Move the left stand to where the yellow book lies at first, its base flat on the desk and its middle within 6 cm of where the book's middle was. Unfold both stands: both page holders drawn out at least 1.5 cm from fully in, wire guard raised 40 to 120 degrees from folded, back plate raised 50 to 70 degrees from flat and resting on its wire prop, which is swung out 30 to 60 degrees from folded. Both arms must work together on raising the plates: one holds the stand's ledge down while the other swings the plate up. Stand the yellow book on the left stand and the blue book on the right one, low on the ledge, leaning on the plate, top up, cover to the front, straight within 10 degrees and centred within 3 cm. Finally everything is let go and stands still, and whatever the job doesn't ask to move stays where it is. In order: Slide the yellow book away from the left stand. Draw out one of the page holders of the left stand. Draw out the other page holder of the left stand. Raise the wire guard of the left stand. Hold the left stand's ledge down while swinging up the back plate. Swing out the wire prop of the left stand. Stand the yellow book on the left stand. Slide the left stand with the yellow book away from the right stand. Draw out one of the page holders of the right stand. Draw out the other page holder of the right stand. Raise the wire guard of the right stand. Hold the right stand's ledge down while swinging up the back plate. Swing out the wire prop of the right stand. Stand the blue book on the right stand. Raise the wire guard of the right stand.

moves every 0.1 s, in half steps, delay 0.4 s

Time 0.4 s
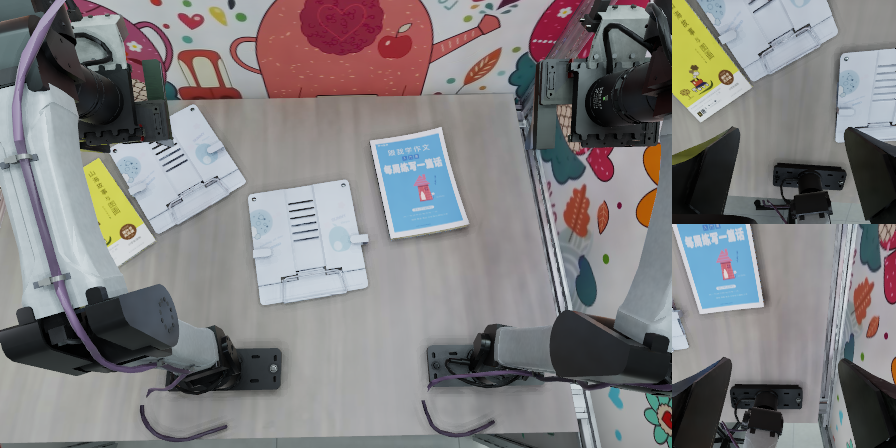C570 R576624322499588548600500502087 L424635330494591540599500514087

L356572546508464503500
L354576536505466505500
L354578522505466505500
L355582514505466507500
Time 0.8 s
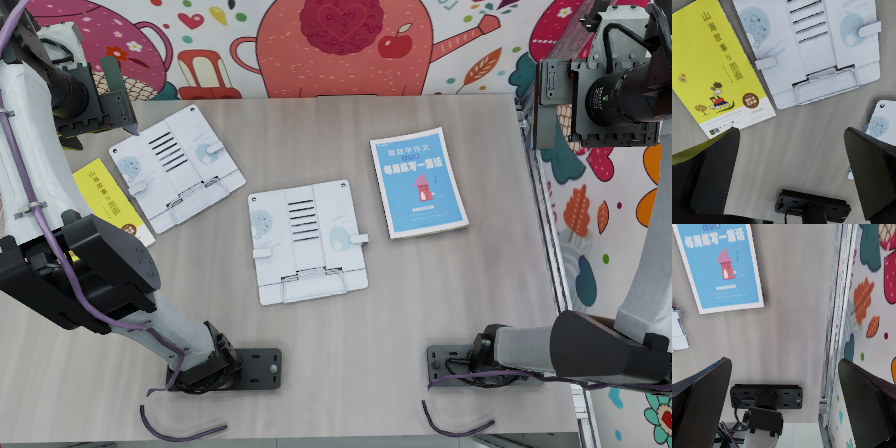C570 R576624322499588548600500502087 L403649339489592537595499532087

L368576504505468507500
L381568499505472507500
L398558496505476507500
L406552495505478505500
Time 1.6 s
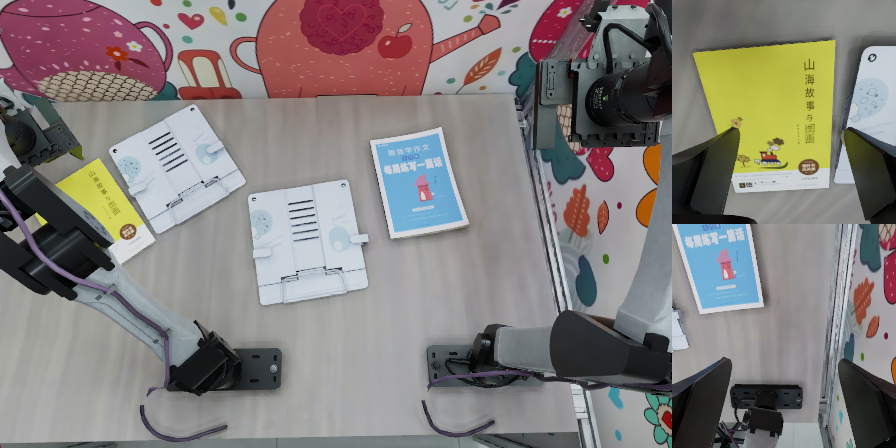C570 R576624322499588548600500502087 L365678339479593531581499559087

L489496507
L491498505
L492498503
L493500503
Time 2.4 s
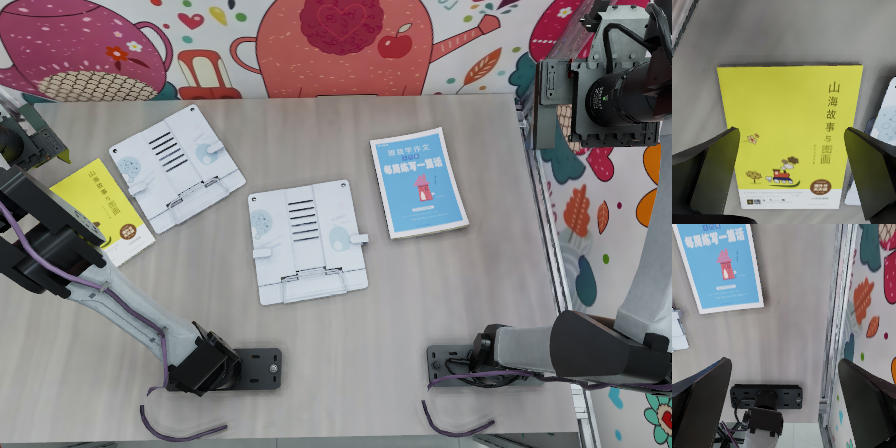C570 R576624322499588548600500502087 L360679339475592532578499563087

hold
L495520520
L490540541
L490544541
L495552552
L494546554
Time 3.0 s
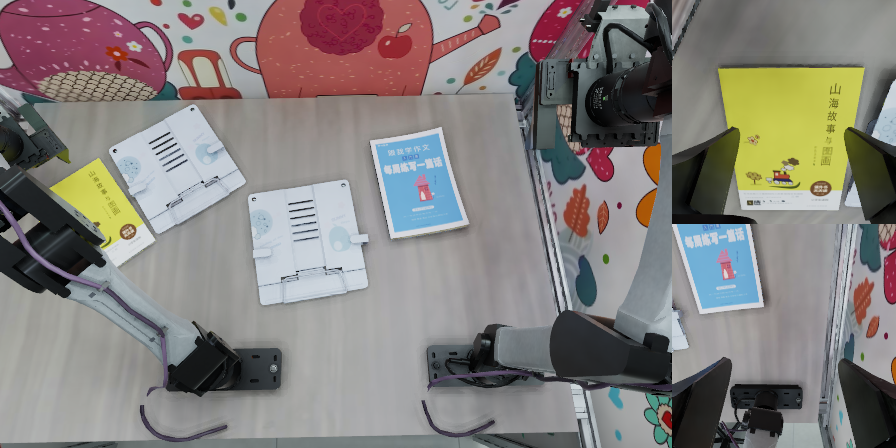C570 R576624322499588548600500502087 L359679340475592532578499563087

L493536551
L496536542
L497532532
L496528528
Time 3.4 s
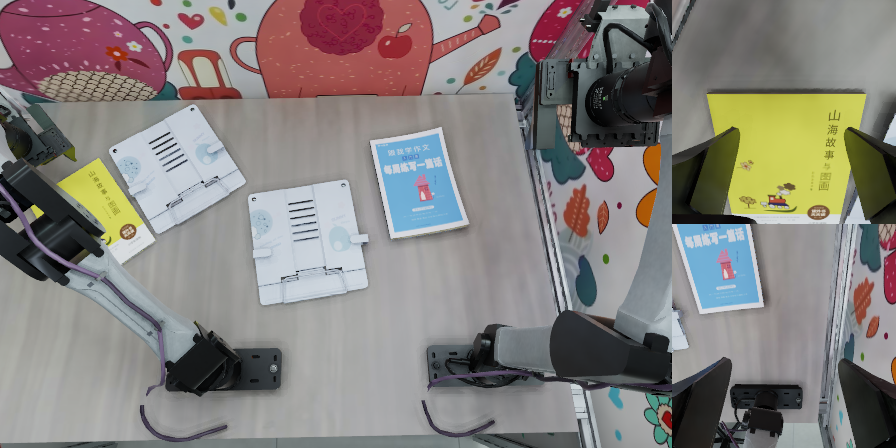C570 R576624322499588548600500502087 L356688347475592531577499563087

L501520518
L504518513
L505518511
L505520509
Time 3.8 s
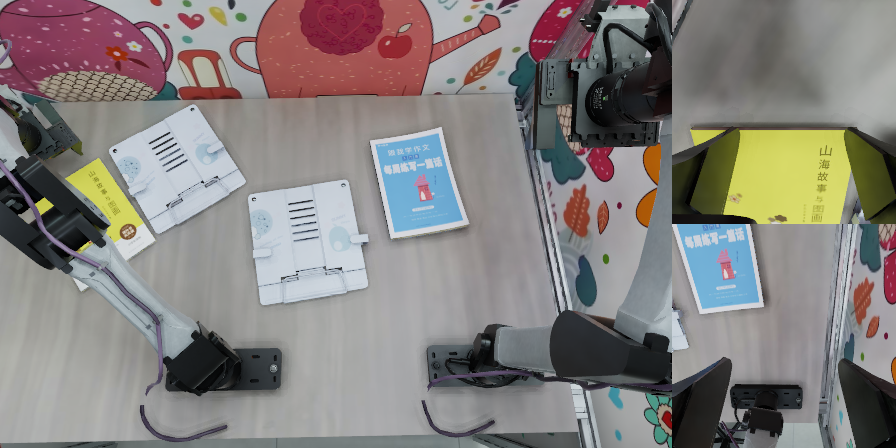C570 R576624322499588548600500502087 L355694352475592531577499563087

L507524505
L512530502
L514534498
L515532496
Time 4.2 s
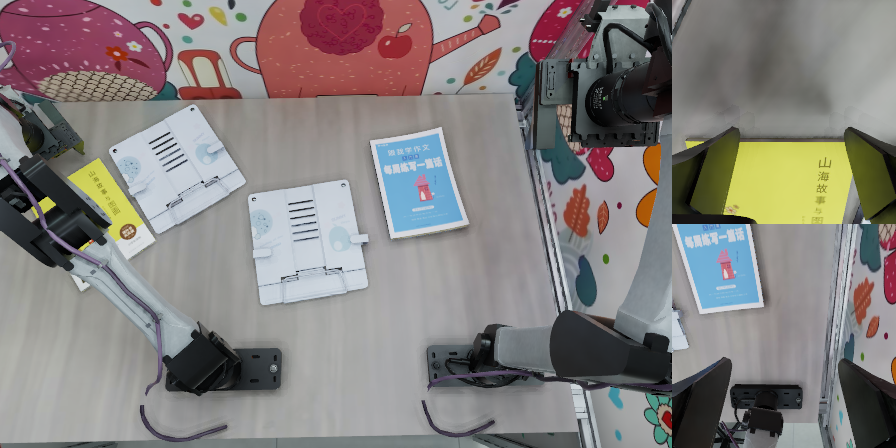C570 R576624322499588548600500502087 L354695353474591532577500564087

L515532496
L517532496
L517528496
L514520498
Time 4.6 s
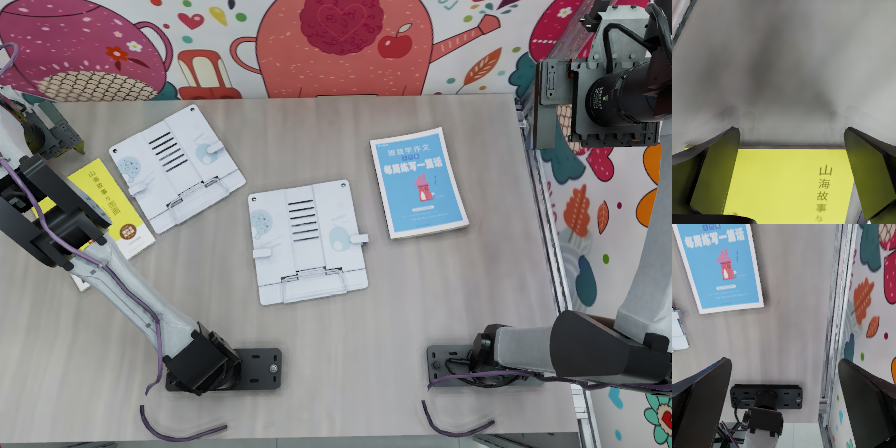C570 R576624322499588548600500502087 L354696354474591532577500564087

L514516498
L514514498
L514514498
L512510498
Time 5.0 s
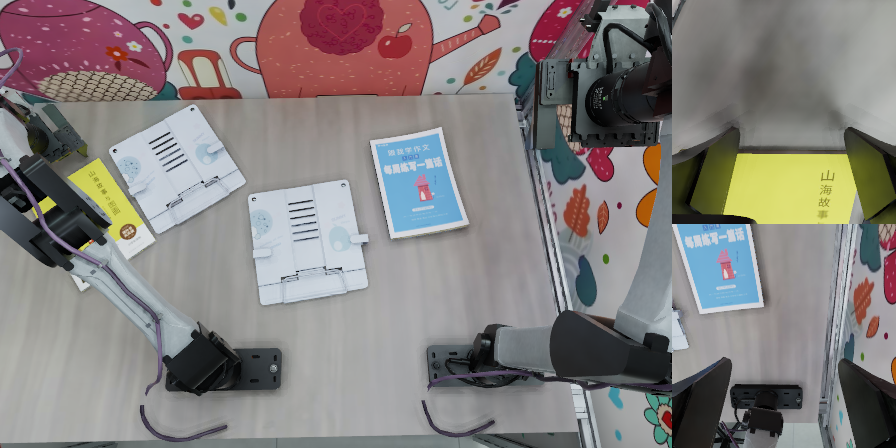C570 R576624322499588548600500502087 L354699353474591532577500564087

L512510498
L512510498
L512510498
L512510498
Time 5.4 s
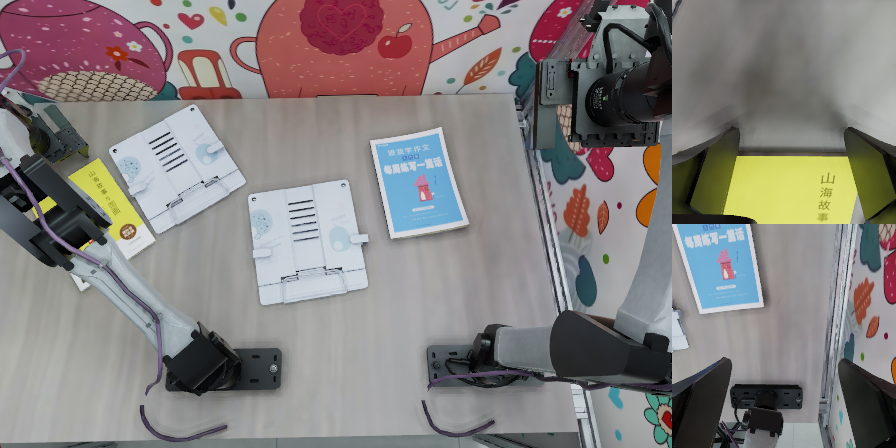C570 R576624322499588548600500502087 L354699353474591532577500564087

L512510498
L512510498
L512510498
L512510498
L512510498
L515504494
L520500489
L529500480498504498500
L536500471497506495500
L545500464495512495500
L552500461493516493500
L557500457491520493500
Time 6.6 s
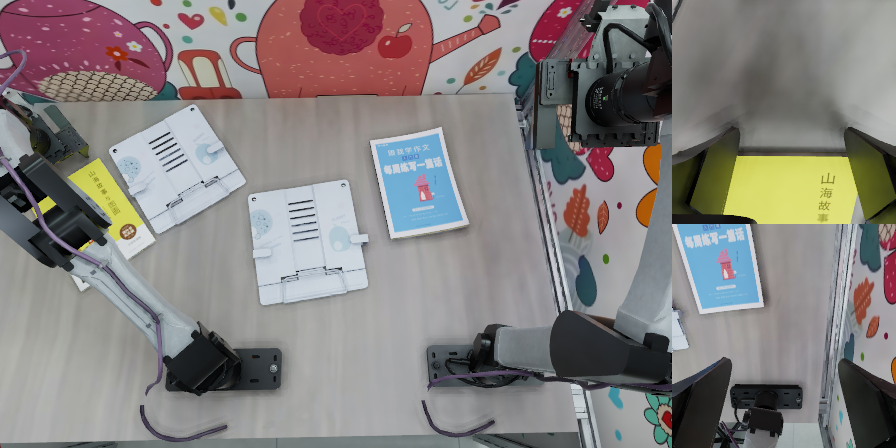C570 R576624322499588548600500502087 L354699353472590533577500564087

L559502452489524492500
L562502450489526490500
L564502448489528490500
L562500448489528490500
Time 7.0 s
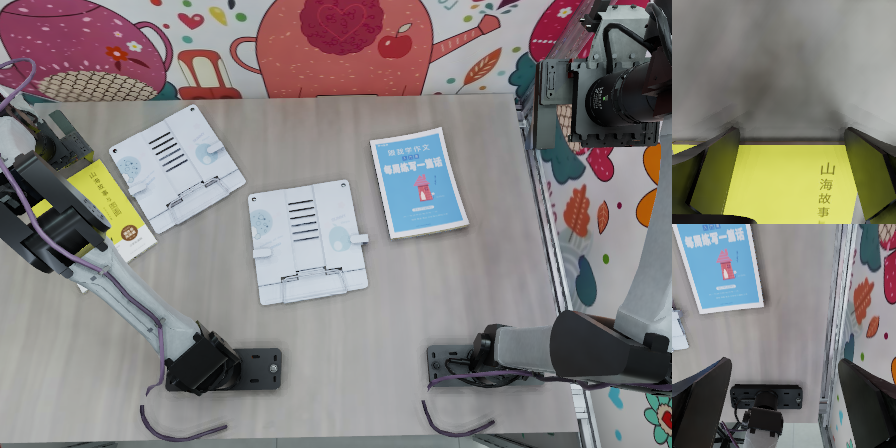C570 R576624322499588548600500502087 L358699350472590534578501562087

L562500446487530490500
L560500446487530490500
L560500444489530490500
L561502440490530488500
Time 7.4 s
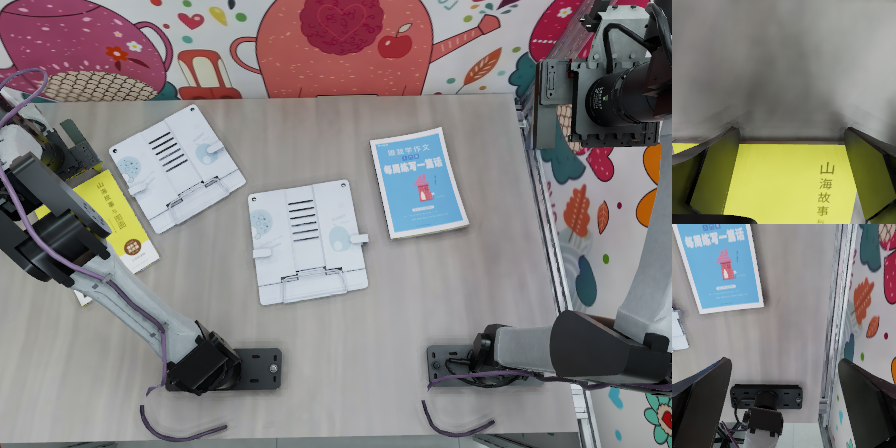C570 R576624322499588548600500502087 L363699345474590535582501557087

L559502440490528488500
L553502439489528490500
L551502437489528490500
L552502435489528490500
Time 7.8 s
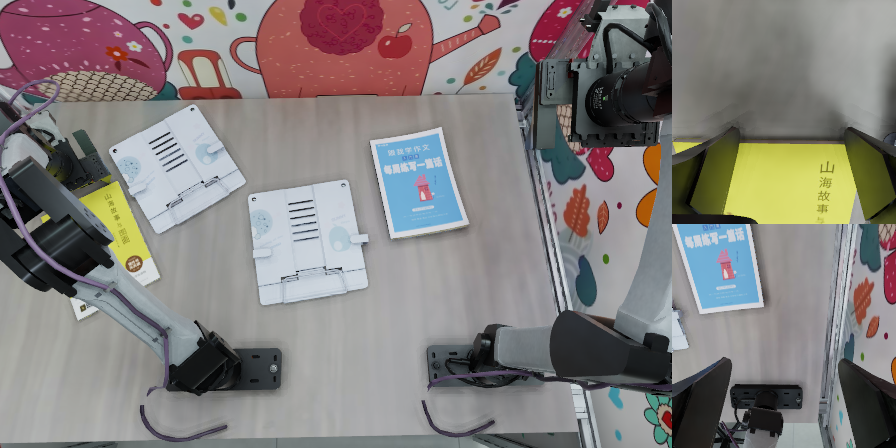C570 R576624322499588548600500502087 L370699338479591535588502548087

L550502432487528490500
L548502430487526490500
L547502426487526490500
L545502424488524488500
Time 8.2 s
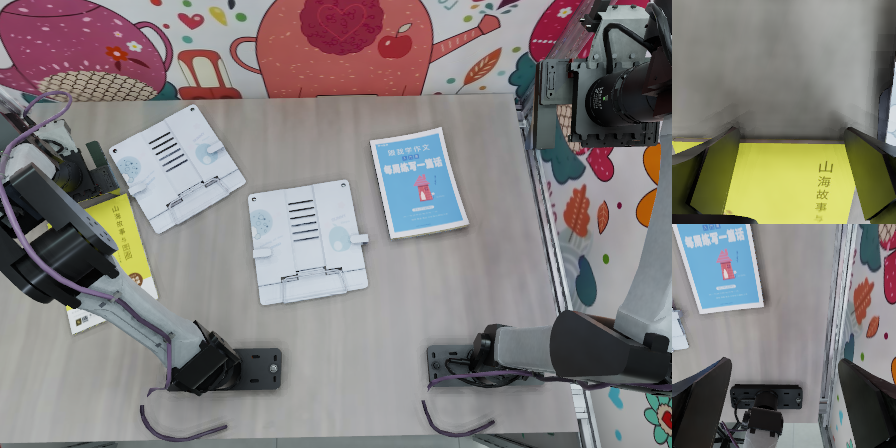C570 R576624322499588548600500502087 L376699333483592535592502539087

L545502422488524488500
L541502421488524488500
L542502419488524488500
L536502434487520490500
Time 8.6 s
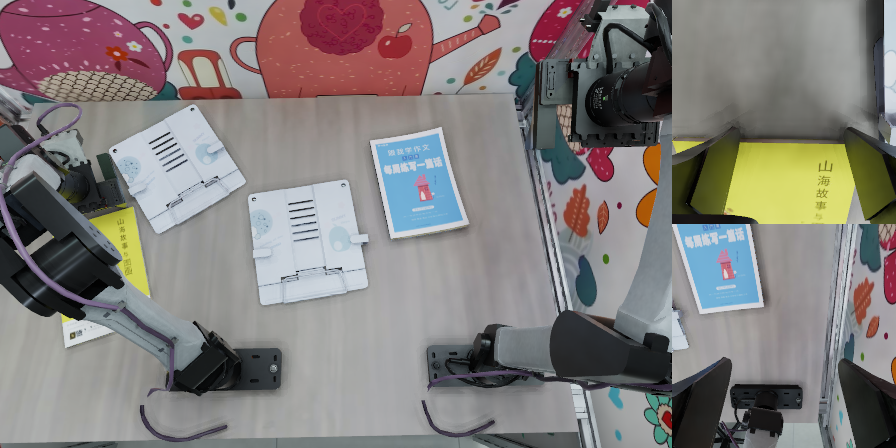C570 R576624322499588548600500502087 L380699327486593534595503530087

L535502436488518488500
L535502438488516488500
L536502434488516488500
L533502440488512488500
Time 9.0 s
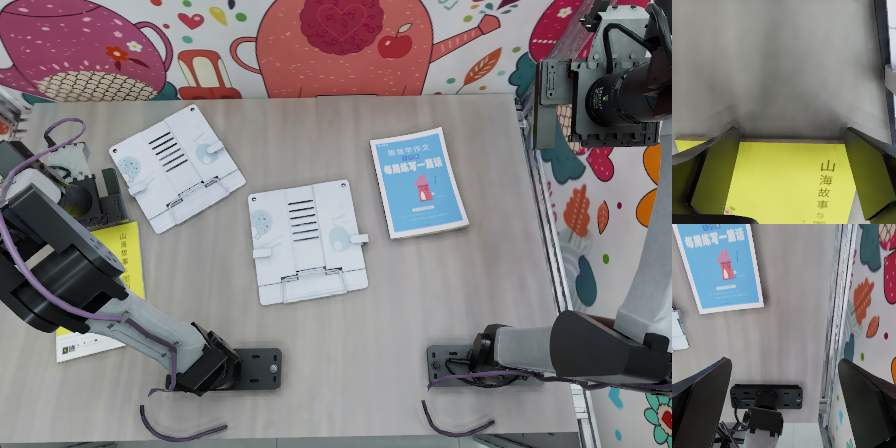C570 R576624322499588548600500502087 L382699320489593534597503523087

L532502444488512488500
L532502446488512488500
L532502442486510488500
L531502440486510488500
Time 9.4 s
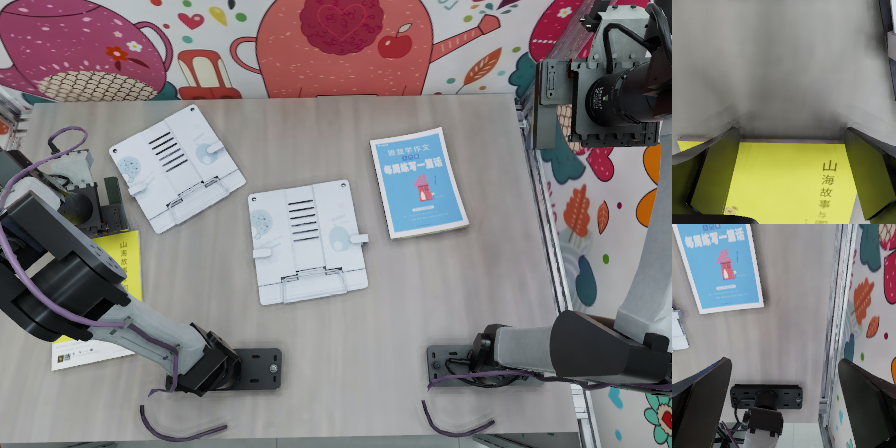C570 R576624322499588548600500502087 L383699317490593534598504519087

L531502438486510488500
L530502442486510488500
L532502448486508488500
L531502454488508488500
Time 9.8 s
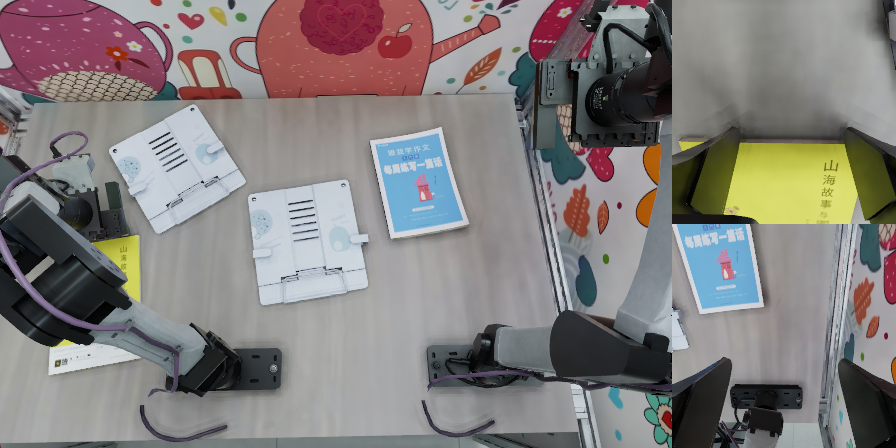C570 R576624322499588548600500502087 L383699315491594534599504516087

L530502456488506488500
L530502456488506488500
L530502456488506488500
L528502460488504488500
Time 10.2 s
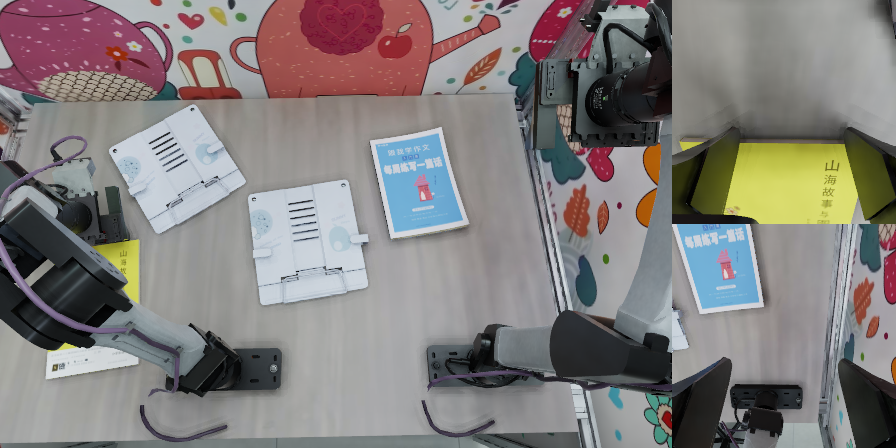C570 R576624322499588548600500502087 L383699313492594534599503515087

L524500471489502490500
L519500482493500493500
L511498491
L505498497
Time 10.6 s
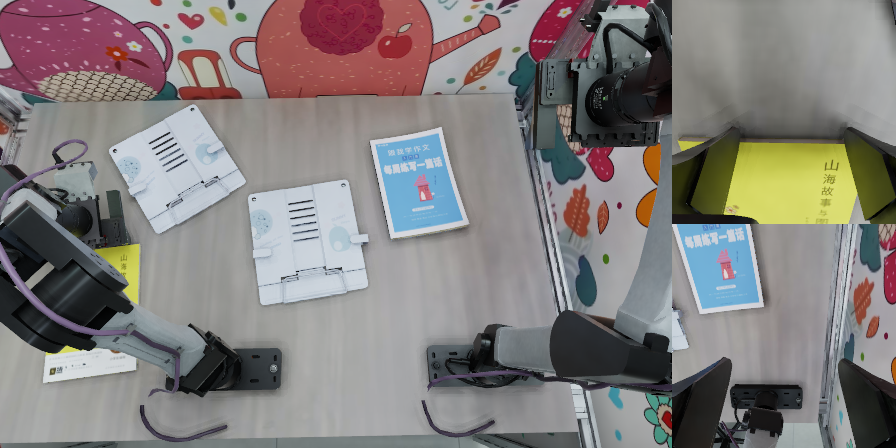C570 R576624322499588548600500502087 L385699311494594532599502513087

hold
L500496502
L499498504
L497498504
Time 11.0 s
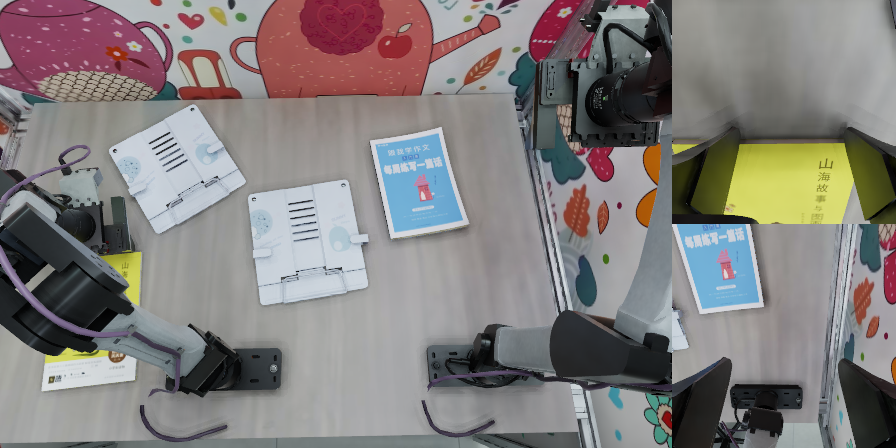C570 R576624322499588548600500502087 L387699307498596529599499511087

L497498504
L497498506
L497498506
L497498504
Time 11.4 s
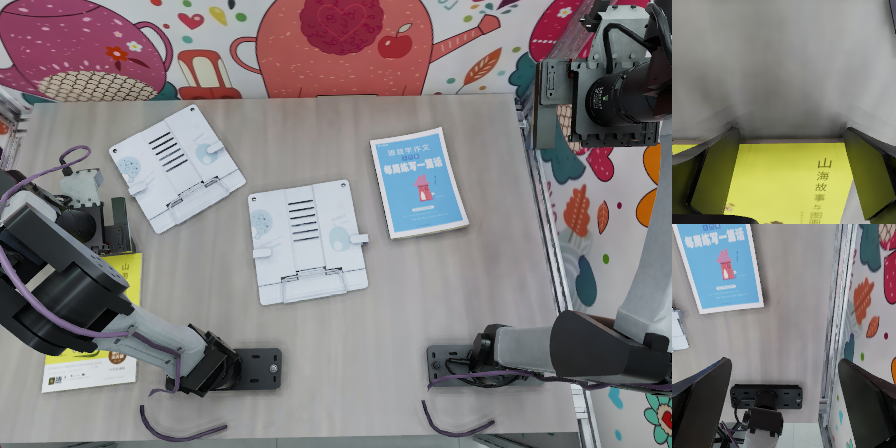C570 R576624322499588548600500502087 L387699307498596528599499511087

L495498503
L497498492500502502500
L497498479500506502500
L497498463498508502500
L495498451498512502500
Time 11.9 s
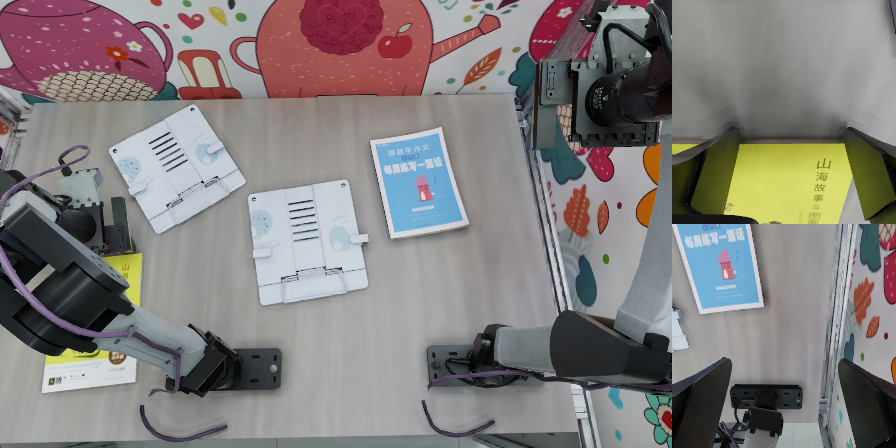C570 R576624322499588548600500502087 L388699307498596528599498512087

L493500449496514501500
L493500449496516501500
L491498450497518504500
L489500450497518504500
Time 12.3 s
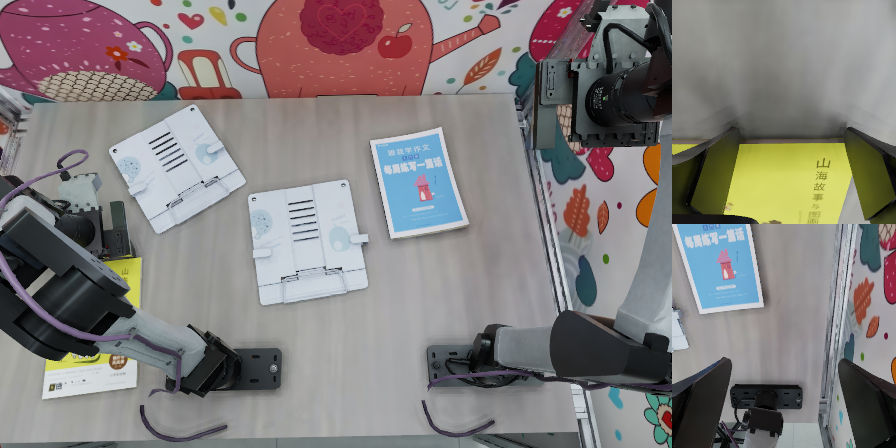C570 R576624322499588548600500502087 L388699303498596527599498513087

L487500450499518504500
L485500451499518504500
L485500451501518504500
L484498453502518502500
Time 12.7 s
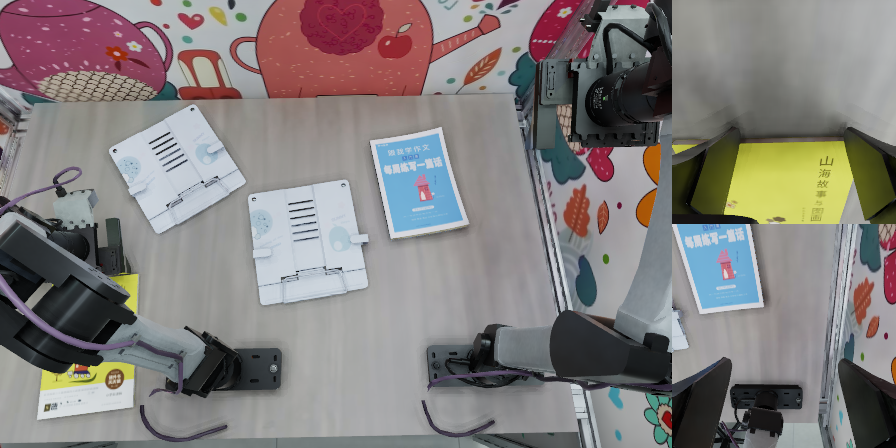C570 R576624322499588548600500502087 L387699294499597525599498511087

L482498455502518502500
L482498457504518503500
L479498461504516503500
L479498461506516503500
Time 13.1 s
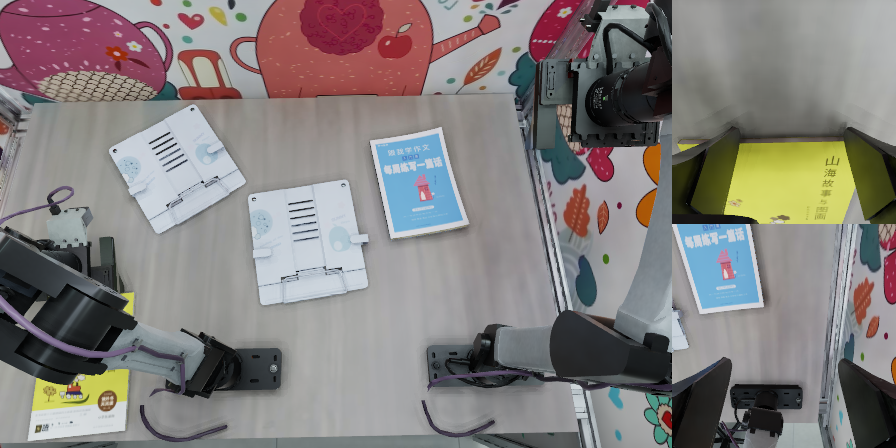C570 R576624322499588548600500502087 L385699285500597523600498509087

L479498465506514503500
L478498469506514503500
L479498479505514505500
L480498485505514505500
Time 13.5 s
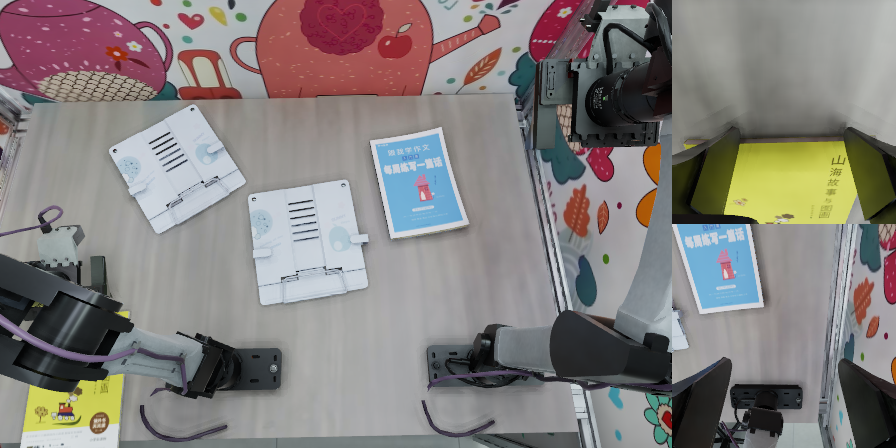C570 R576624322499588548600500502087 L382699277501597523600498508087

L479498489505514505500
L479498491505512505500
L477498491505512505500
L477498491505512505500
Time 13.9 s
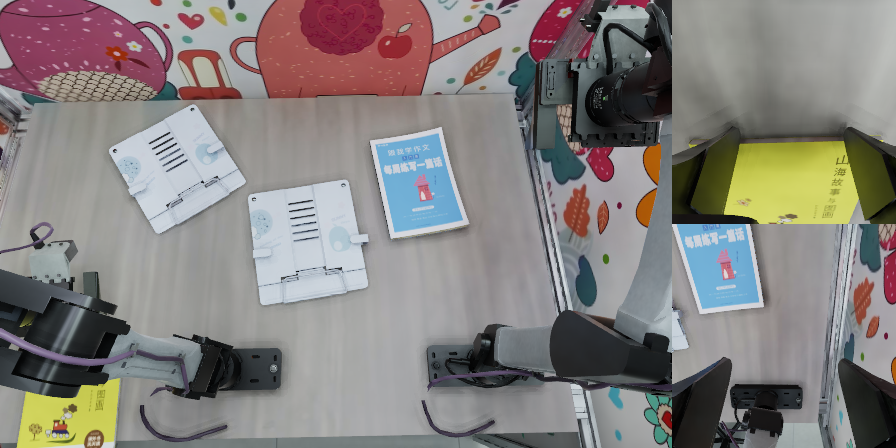C570 R576624322499588548600500502087 L381699271501597523600497507087

L475498490505510505500
L475498494505510505500
L476498501503510505500
L477498507503510505500
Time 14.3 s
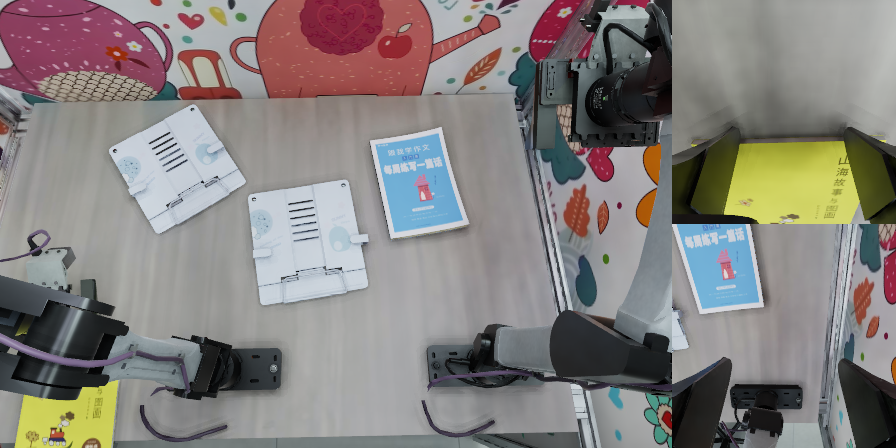C570 R576624322499588548600500502087 L380699268501597523600497506087

L477498509503510505500
L477498509503510505500
L477498509503510505500
L483502508504508503500
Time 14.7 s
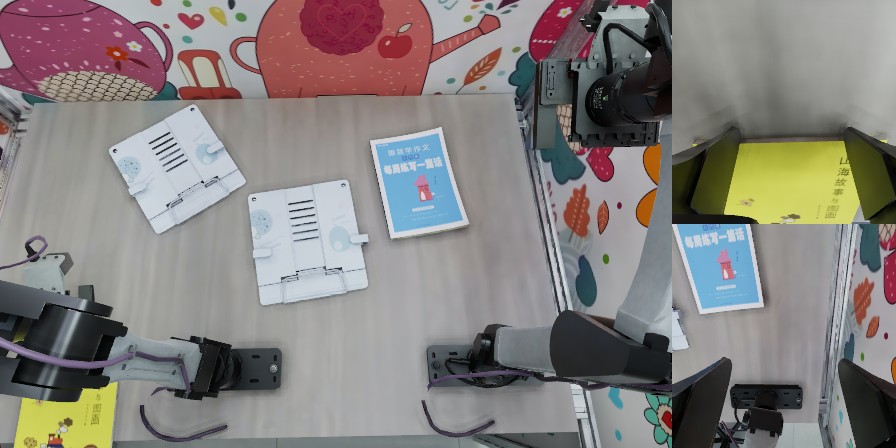C570 R576624322499588548600500502087 L380699266501597523600497505087

L491504505504506501500
L497504506
L497500506
L497498506
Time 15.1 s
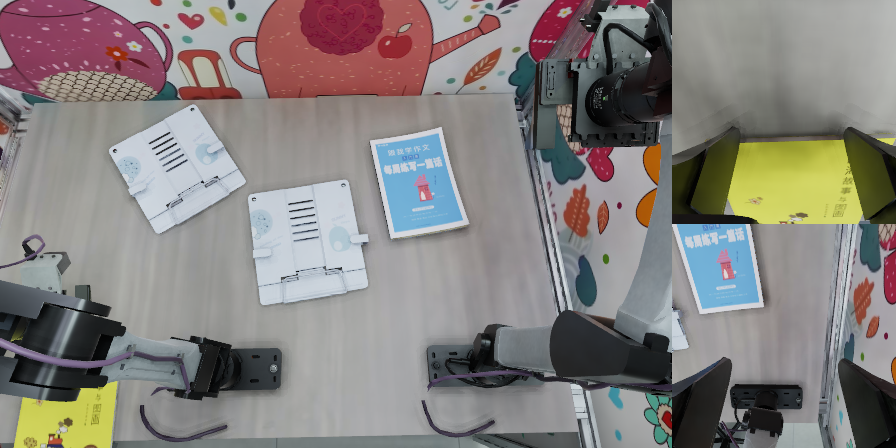C570 R576624322499588548600500502087 L378699267500597523600499502087

L497500504
hold
hold
hold
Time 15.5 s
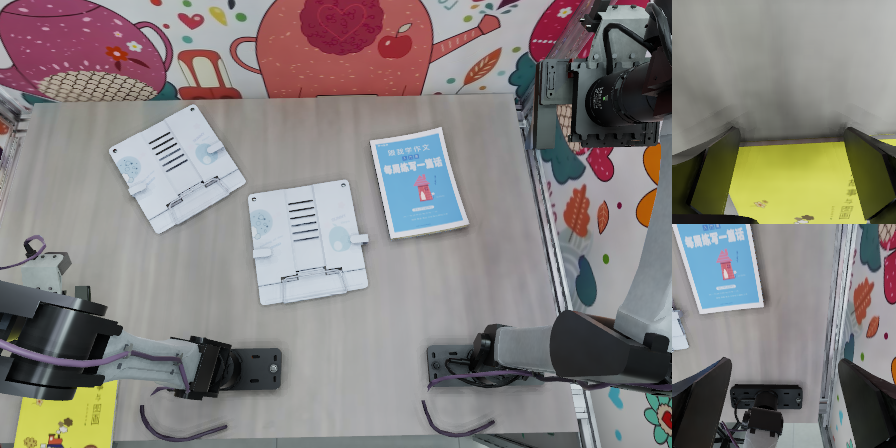C570 R576624322499588548600500502087 L378699267501597524600499500087

hold
L499468508500498500460
L498436514500498500460
L502414545496492501460
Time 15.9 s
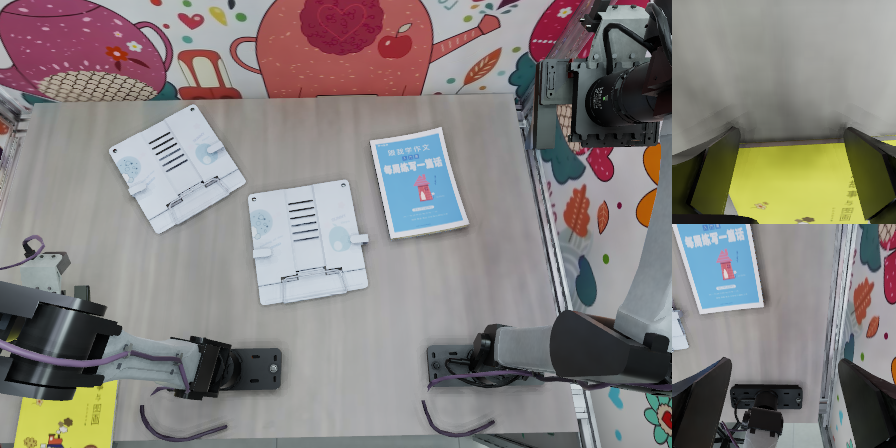C570 R576624322499588548600500502087 L378699267501597525600499500087

L512404570494486501468
L531408609490476501476
L539414625486466502491
L550428632487456504500
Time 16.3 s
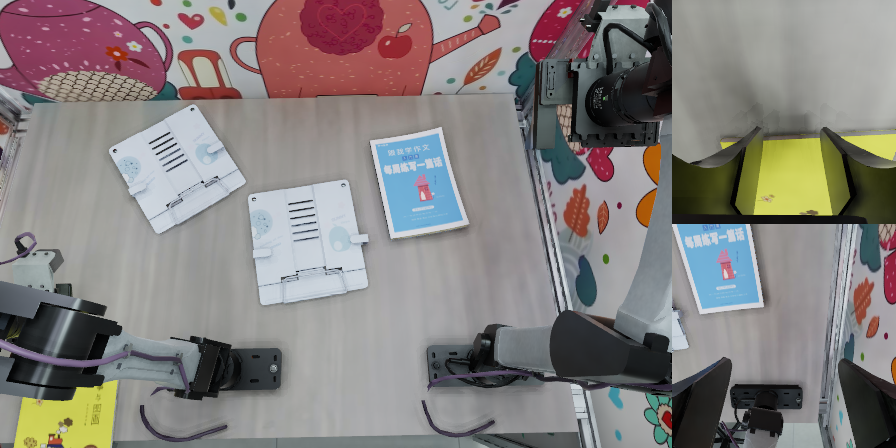C570 R576624322499588548600500502087 L374694269500597525600500501041

L554438631489448507500
L565458626493444507500
L569472625497442510500
L578494622501444508500
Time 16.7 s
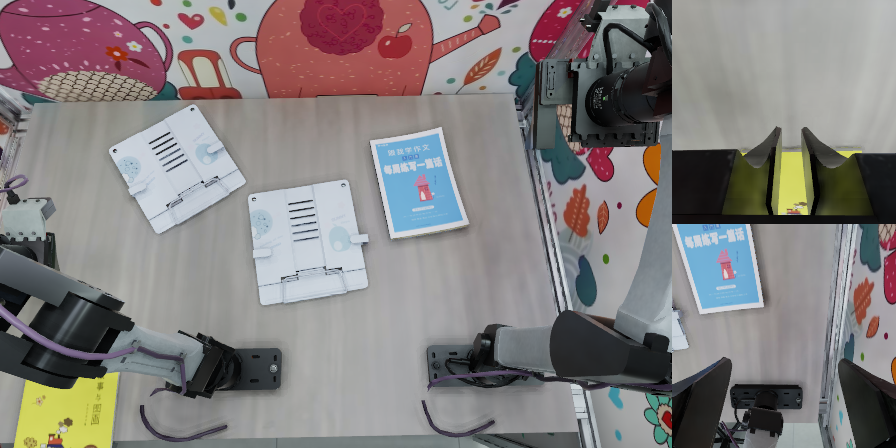C570 R576624322499588548600500502087 L378681293497597524600502505016

L577504624505444509500
L579510624512444512500
L578512632520446515500
L570512617524450516500
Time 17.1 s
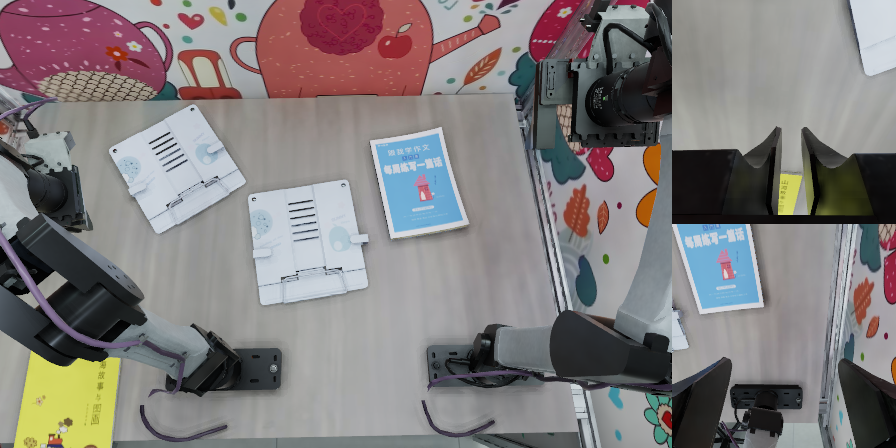C570 R576624322499588548600500502087 L392675316492597523598503521016

L560512603524456514500
L541508583522460513500
L533510569521466511500
L530508563519470511500
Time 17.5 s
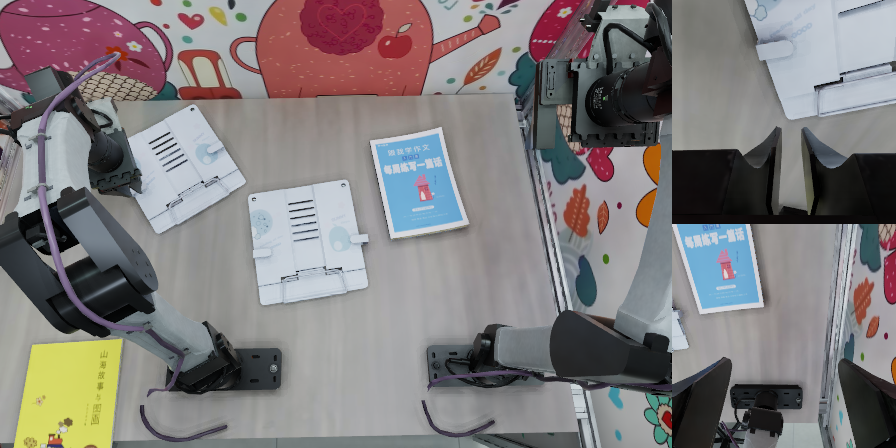C570 R576624322499588548600500502087 L410679334488596524593502537016

L532508561519472511500
L518506545517478510500
L503502533513482510500
L487498522510486512500
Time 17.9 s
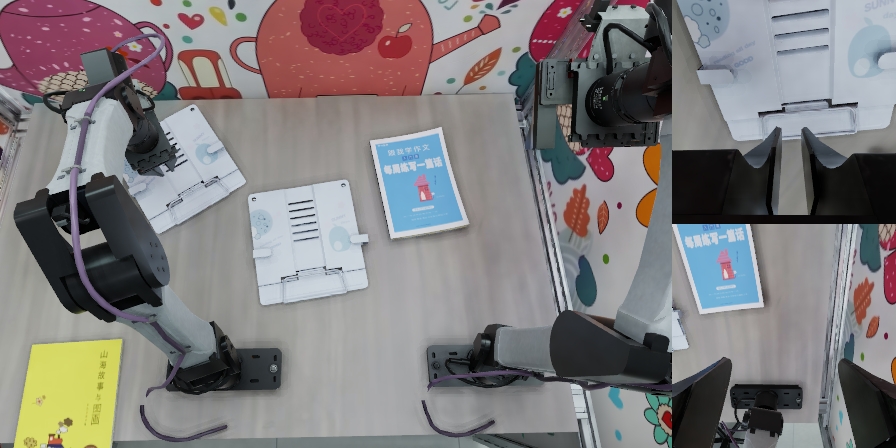C570 R576624322499588548600500502087 L419680343484595529587500549016

L486500516509488511500
L486500514507490511500
L486500514507492511500
L488502510505494509500
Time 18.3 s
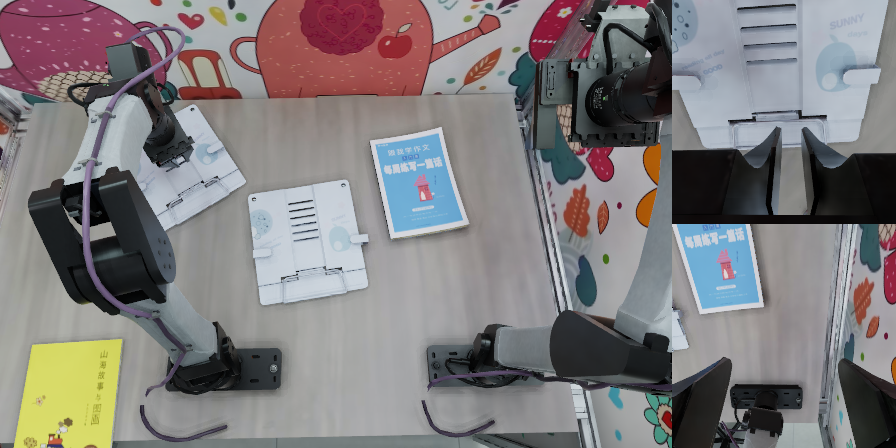C570 R576624322499588548600500502087 L423681347483594531585498553016

L495504505503496507500
L500506500
L503504496
L500502498
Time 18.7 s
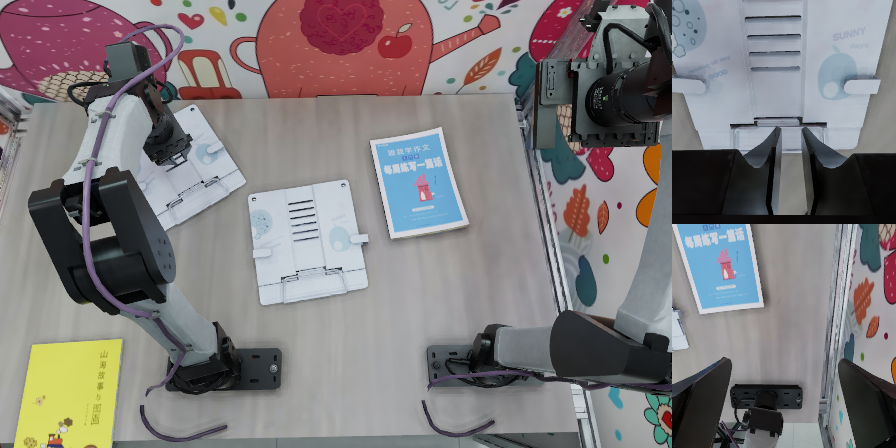C570 R576624322499588548600500502087 L421681349478592533583499556016

hold
hold
L509530509500502500484
L518562519500502500484
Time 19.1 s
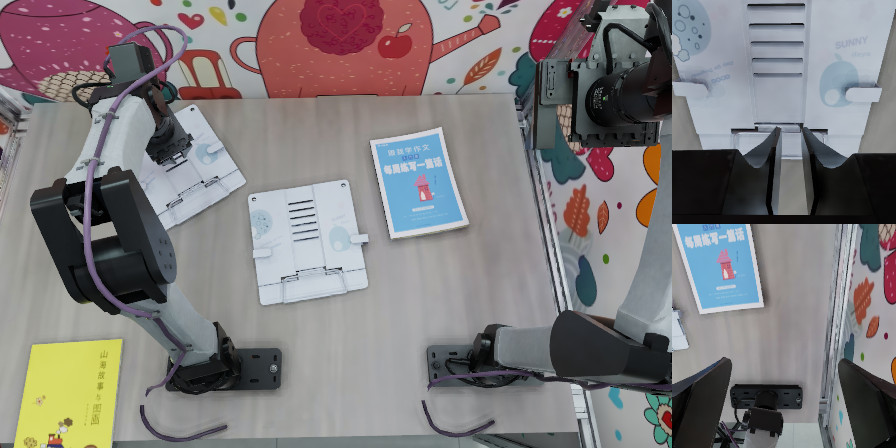C570 R576624322499588548600500502087 L421681349476591533582501557016

L526580528498502498495
L529580534
L531548541
L536522544506498501500
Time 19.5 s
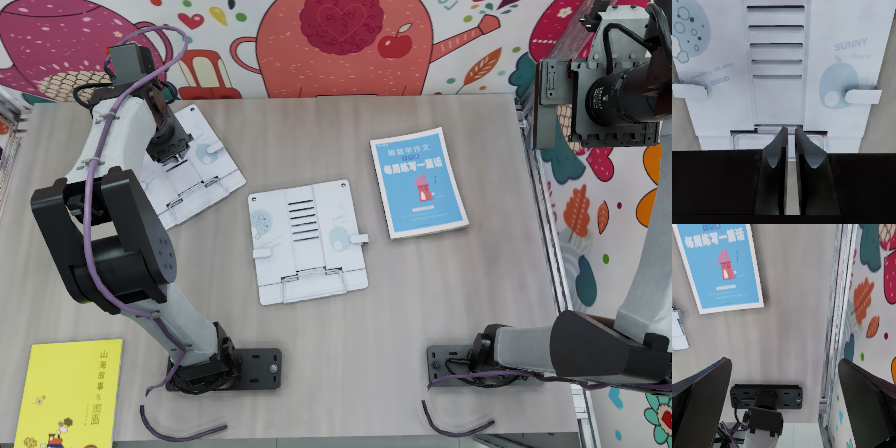C570 R576624322499588548600500502087 L422684350476591533583501556000

L539504542506498501500
L536492544506498501500
L536492544
L535494539
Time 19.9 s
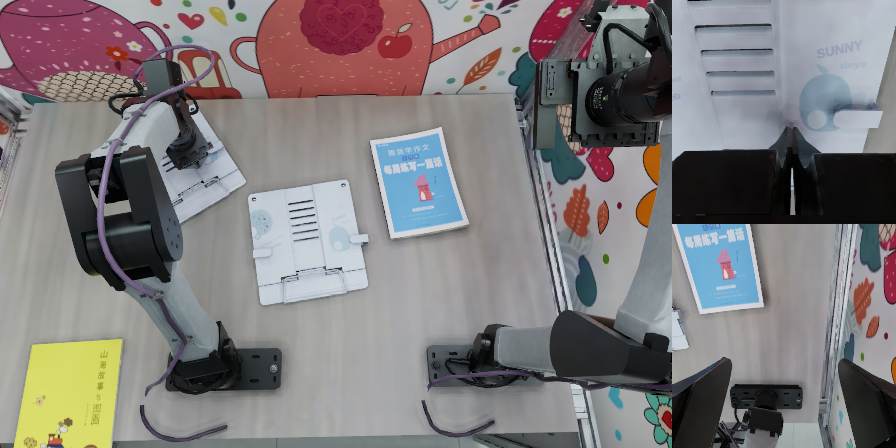C570 R576624322499588548600500502087 L428696353478593531583502555000

L537494536
L544494534
L533494525
L522494515
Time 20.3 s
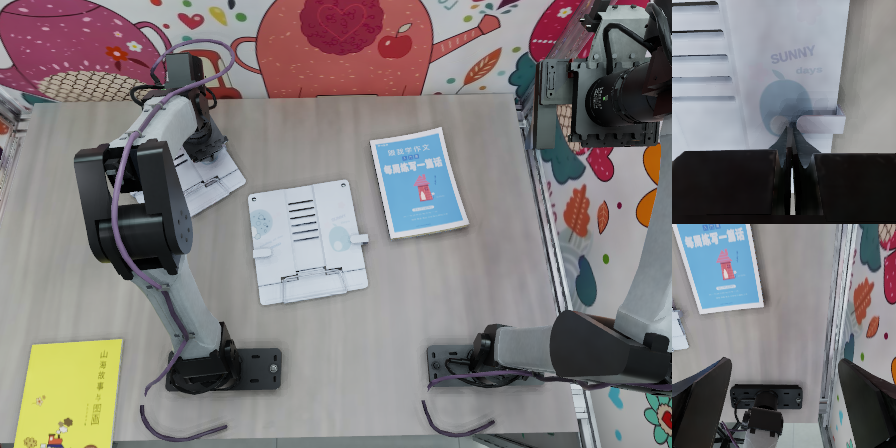C570 R576624322499588548600500502087 L433696358476592533583502555000

L511494508
L509494505
L465494477
L423494447
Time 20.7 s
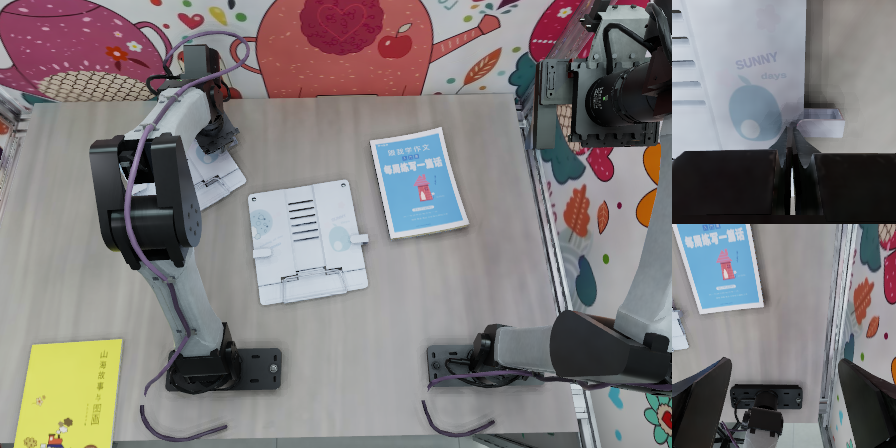C570 R576624322499588548600500502087 L437696362476591533583502556000

L386494419
L355494397
L368494405498506502500
L392494420500512500500
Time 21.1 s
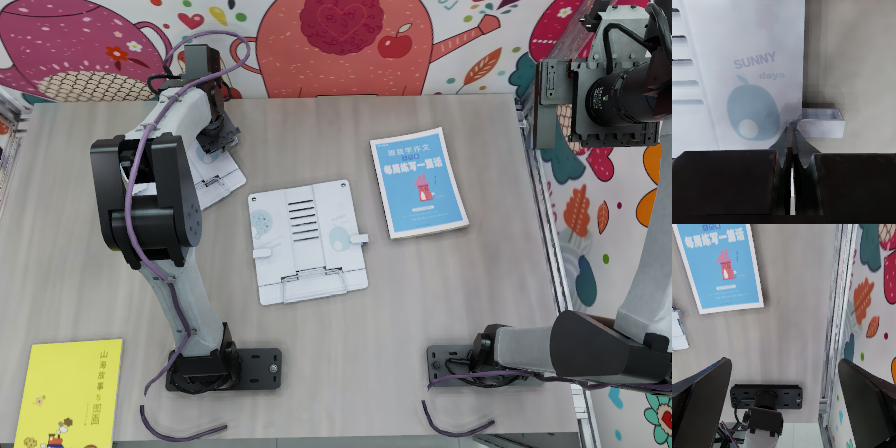C570 R576624322499588548600500502087 L436696361477591534583500556000

L426498441500516500500
L442500451500516502500
L466500467500514502500
L483500475498512502500
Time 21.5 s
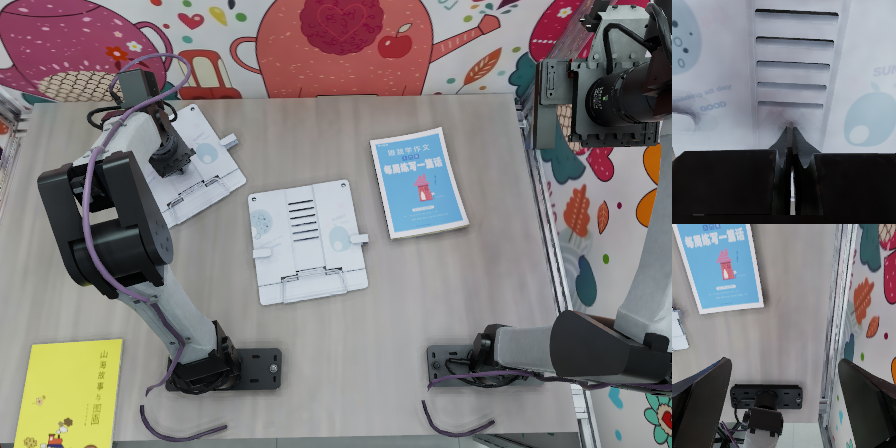C570 R576624322499588548600500502087 L413696347476592532579500561000

L480500473498510502500
L471500466498506500500
L461500460
L458500456
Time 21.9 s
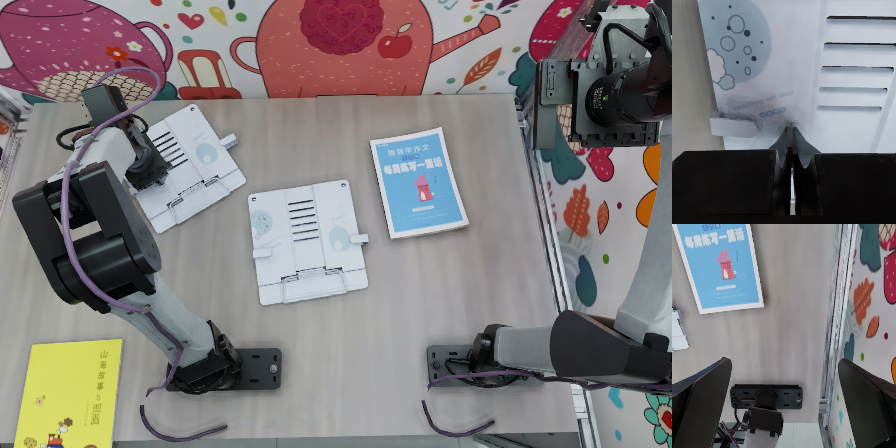C570 R576624322499588548600500502087 L407696343477591534581499558000

L462500456496506501500
L464500456496506501500
L471500462496506501500
L477500464495504503500
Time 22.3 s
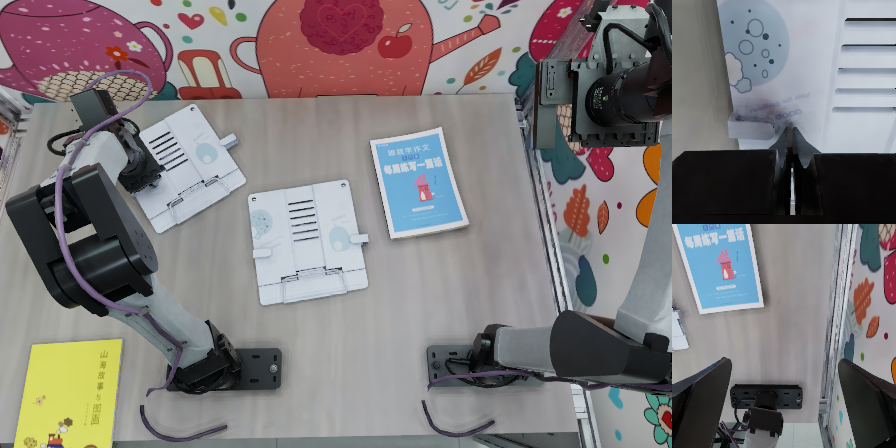C570 R576624322499588548600500502087 L403696341477591534581498558000

L484500469495504503500
L488500472495504503500
L488500472495504503500
L488500472495504503500
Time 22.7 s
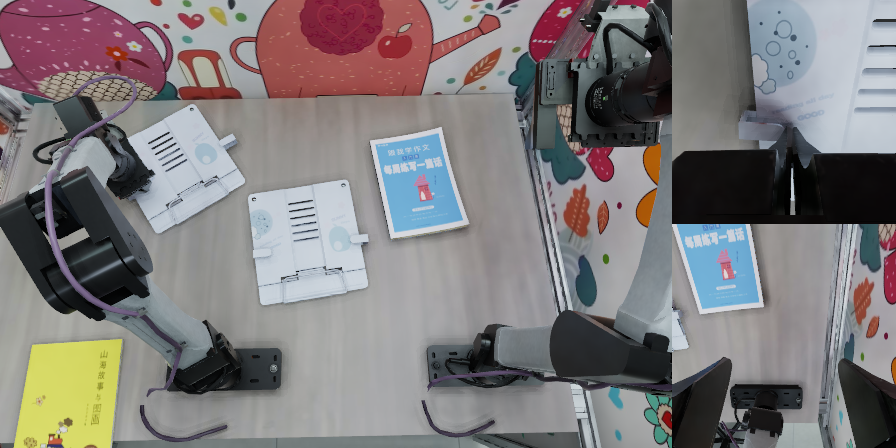C570 R576624322499588548600500502087 L400696339478591535582497557000

L489500474494502501500
L494500483
L500500488
L501498492
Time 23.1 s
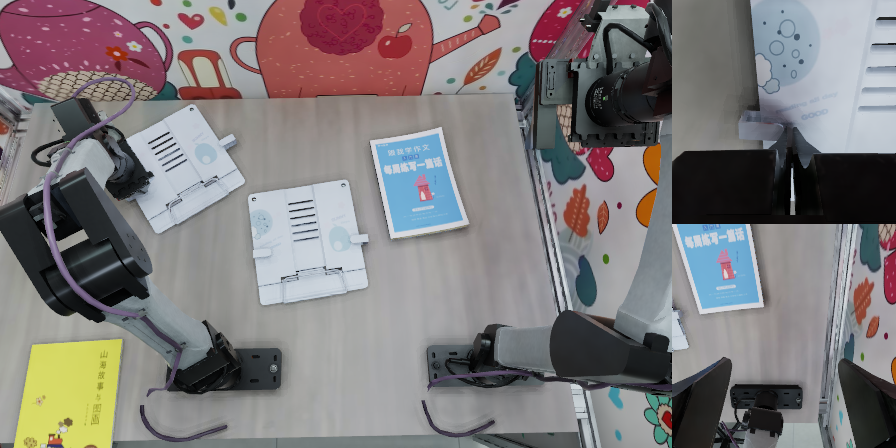C570 R576624322499588548600500502087 L399696338478591536583498556000

L503500492
L503498494
L503500494
L503498496
